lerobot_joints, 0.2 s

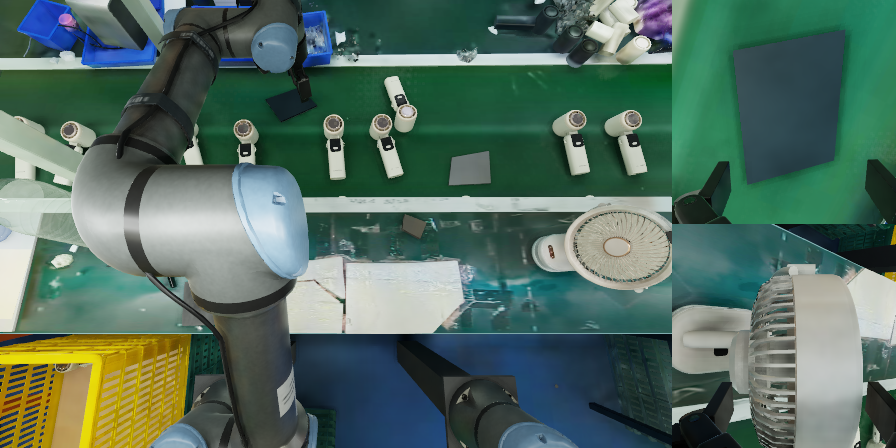R joints -125 -105 -92 -103 114 126, 362 -553 220, -13 59 -79, -17 78 61, 88. L joints -90 -142 -57 -72 90 -115, 807 146 47, -1 0 -100, 91 41 0, 88. Camera 263 38 739, 23 1 -97, 0 -100 -1
{"right_j1.pos": -124.6, "right_j2.pos": -104.9, "right_j3.pos": -92.0, "right_j4.pos": -102.6, "right_j5.pos": 114.4, "right_j6.pos": 125.7, "right_grip.pos": 100, "left_j1.pos": -90.0, "left_j2.pos": -142.1, "left_j3.pos": -56.7, "left_j4.pos": -71.5, "left_j5.pos": 90.3, "left_j6.pos": -114.9, "left_grip.pos": 100}

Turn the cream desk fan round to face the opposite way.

{"right_j1.pos": -124.2, "right_j2.pos": -104.4, "right_j3.pos": -93.8, "right_j4.pos": -101.0, "right_j5.pos": 114.7, "right_j6.pos": 126.2, "right_grip.pos": 100, "left_j1.pos": -90.0, "left_j2.pos": -142.2, "left_j3.pos": -56.7, "left_j4.pos": -71.5, "left_j5.pos": 90.3, "left_j6.pos": -114.9, "left_grip.pos": 100}
